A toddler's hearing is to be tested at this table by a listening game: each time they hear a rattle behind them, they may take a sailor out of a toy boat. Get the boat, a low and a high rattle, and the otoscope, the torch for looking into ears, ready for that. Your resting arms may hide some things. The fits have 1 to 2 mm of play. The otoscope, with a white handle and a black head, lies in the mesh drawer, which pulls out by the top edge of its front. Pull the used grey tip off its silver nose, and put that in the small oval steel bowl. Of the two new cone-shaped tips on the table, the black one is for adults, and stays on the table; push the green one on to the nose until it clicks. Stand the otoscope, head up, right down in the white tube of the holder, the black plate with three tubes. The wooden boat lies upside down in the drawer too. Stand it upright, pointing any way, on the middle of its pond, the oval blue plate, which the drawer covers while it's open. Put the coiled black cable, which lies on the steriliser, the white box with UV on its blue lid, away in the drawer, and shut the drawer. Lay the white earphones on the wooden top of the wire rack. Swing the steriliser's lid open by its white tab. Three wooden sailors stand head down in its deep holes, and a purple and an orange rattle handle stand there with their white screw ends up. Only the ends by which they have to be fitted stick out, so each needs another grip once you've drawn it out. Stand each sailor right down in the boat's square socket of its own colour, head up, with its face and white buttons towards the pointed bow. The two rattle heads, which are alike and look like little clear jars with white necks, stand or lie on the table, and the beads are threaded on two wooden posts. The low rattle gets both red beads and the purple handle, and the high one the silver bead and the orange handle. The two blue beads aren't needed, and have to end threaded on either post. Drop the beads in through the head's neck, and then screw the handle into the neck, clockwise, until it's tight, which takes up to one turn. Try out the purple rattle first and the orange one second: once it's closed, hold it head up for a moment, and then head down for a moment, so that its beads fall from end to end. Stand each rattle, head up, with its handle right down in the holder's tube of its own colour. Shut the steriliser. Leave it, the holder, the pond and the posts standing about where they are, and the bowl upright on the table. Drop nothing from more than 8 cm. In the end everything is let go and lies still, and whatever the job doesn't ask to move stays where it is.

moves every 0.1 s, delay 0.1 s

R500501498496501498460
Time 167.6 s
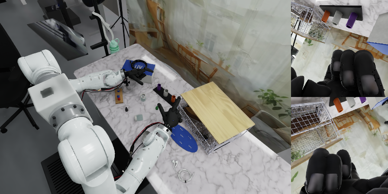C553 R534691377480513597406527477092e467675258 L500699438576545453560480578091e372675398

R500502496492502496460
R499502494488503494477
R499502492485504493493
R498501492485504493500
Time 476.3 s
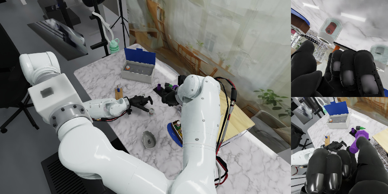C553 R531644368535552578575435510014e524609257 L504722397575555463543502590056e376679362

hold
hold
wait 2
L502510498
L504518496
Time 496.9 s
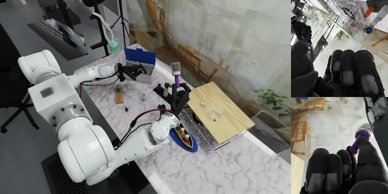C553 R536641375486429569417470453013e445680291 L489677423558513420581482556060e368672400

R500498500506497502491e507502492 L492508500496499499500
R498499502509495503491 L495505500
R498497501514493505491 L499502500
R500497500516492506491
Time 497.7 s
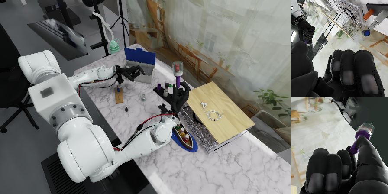C553 R537638374491406533431482430013e448680295 L487680423559510420580483557060e366672398

R499497502516492505491 Le497497504
R499497502514494505491 Le497497505
R500498502511495504491e507501501
R499498501506497502491e507501496
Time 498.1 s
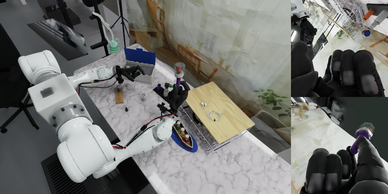C553 R536637374496401513438492422013e450679298 L487679423559510420580483557060e366672399

R499500503
R499499501
hold
hold
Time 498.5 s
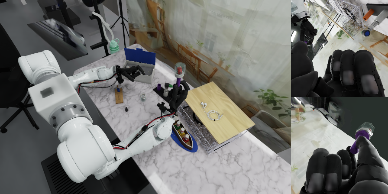C553 R536637374497401512439492421013e451680297 L487679423559510420580483557060e366672399

hold
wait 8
R500502500497500496491
R500503500494500492491
R501506500491500488491
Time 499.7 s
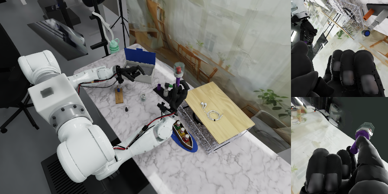C553 R536637374491402516439493421013e454680295 L487679423559510420580483557060e366672399

R501508500489500486491
R502509500488501485491
R501508501488500485491
R501508500488500485491
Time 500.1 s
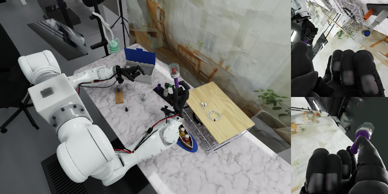C553 R535640375469410531438494422013e462681290 L487679423559510420580483557060e366672399

R501507500488500484491
R502508500488500484491
R502507500489500484491
R502507500489501485491
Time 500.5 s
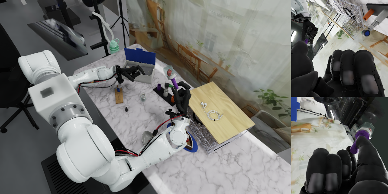C553 R535643375449426544438496422013e471680285 L487679423559510420580483557060e366672399

R501507500488501485491
R500506500488500484491
R500506500488499484491
R500506501489500484491
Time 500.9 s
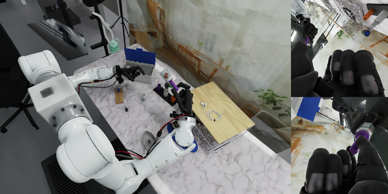C553 R535647375435448555437497423013e478678280 L487679423559510420580483557060e366672399

R500506501489500484491
R500505501488500485491e517492485
R500505500488500485491e517492485
R499506500489499484491
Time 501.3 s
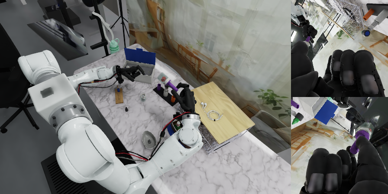C553 R535650376426474562436499423013e484675275 L487679423559510420580483557060e366672399

R499506501489499484491
R500505501489500484491
R499505501489500484491
R499505501488500485491
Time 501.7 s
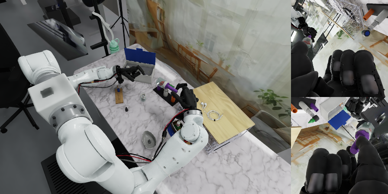C553 R535653376423503563437501423013e490672272 L487679423559510420580483557060e366672399

R499505501488499485491
R499505501489499484491
R499505501489500484491
R498505502489500484491
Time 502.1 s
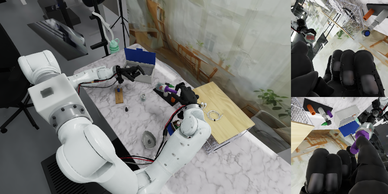C553 R534656376426531560438502422013e495668269 L487679423559510420580483557060e366672399

R498505502489499484491
R498505501489499485491
R499505501488499485491
R498505502488499484491
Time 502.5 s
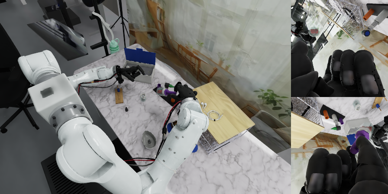C553 R534659377436557552439503421013e499665268 L487679423559510420580483557060e366672399

R498505502489499484491
R498505502489499484491
R498506502489500484491
R498505502489499485491
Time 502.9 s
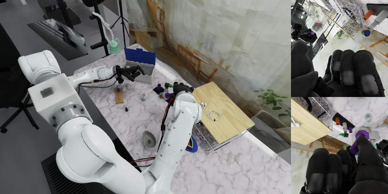C553 R534661377450576542440504420013e503662268 L487679423559510420580483557060e366672399

R497506502489499485491
R498505503489499484491
R497505503489499485491e512491506
R498502502494499491491
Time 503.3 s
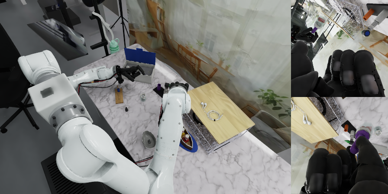C553 R534665377471592526441505419013e507660271 L487679423559510420580483557060e366672399

R498503502493499491491
R500506501490500486491
R497504503491499488491
R496504503493499491491
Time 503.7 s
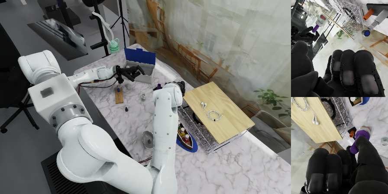C553 R533667377486598515443504418013e509658273 L487679423559510420580483557060e366672399

R499501502497499494491
R498500502
hold
hold
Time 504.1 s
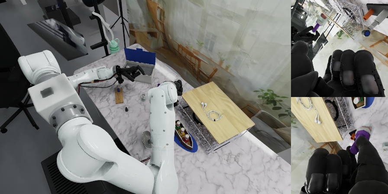C553 R533667378491599512444505418013e510657274 L487679423559510420580483557060e366672399

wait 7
R498502502503501503491
R495504503507501506491
R492507504510501510491
R491509505512501512491
